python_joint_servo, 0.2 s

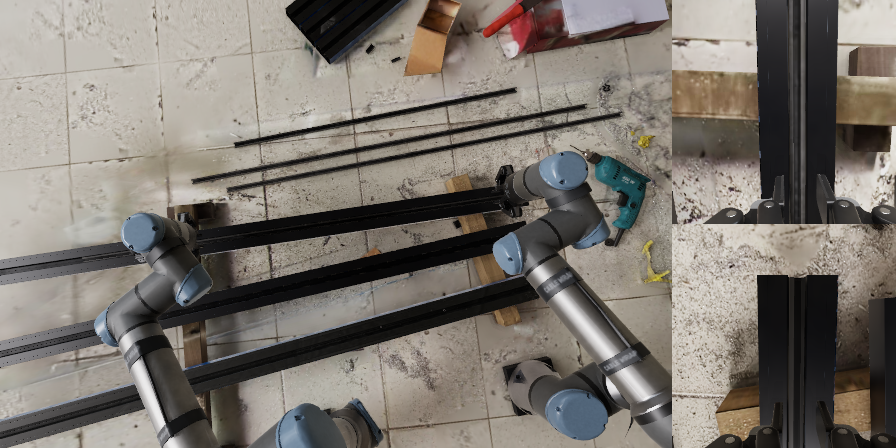R joints -76 -103 -105 -62 91 109, 556 -319 147, 0 2 -100, -100 7 0, 27. L joints -64 -112 -89 -68 91 -60, 619 495 162, 0 2 -100, 100 -8 0, 27. Camera 487 147 1198, 9 -2 -100, -23 -97 0
right.servo_j([-1.318, -1.793, -1.833, -1.085, 1.590, 1.895])
right.gripper.move(0.027)
left.servo_j([-1.115, -1.960, -1.557, -1.189, 1.590, -1.040])
left.gripper.move(0.027)

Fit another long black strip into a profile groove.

right.servo_j([-1.319, -1.777, -1.818, -1.114, 1.590, 1.894])
right.gripper.move(0.026)
left.servo_j([-1.115, -1.947, -1.540, -1.216, 1.589, -1.040])
